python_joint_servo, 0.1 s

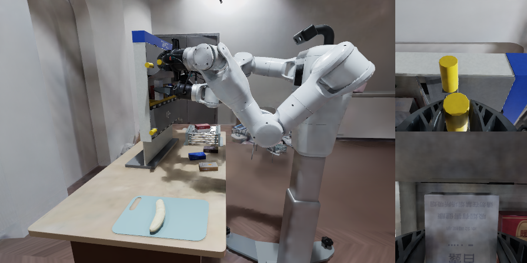R joints 8 -75 -28 -86 96 -27 -69, 656 -2 381, 100 1 9, 1 -100 0, 55. L joints 49 -96 -98 -104 -112 25 62, 610 91 497, 87 -50 0, 0 0 100, 20. Camera 317 903 447, 17 -95 -27, -98 -17 0
right.servo_j([0.140, -1.317, -0.496, -1.505, 1.667, -0.480, -1.204])
right.gripper.move(0.055)
left.servo_j([0.852, -1.681, -1.708, -1.823, -1.957, 0.444, 1.086])
left.gripper.move(0.020)

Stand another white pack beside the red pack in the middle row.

right.servo_j([0.115, -1.347, -0.482, -1.397, 1.694, -0.466, -1.129])
right.gripper.move(0.048)
left.gripper.move(0.016)
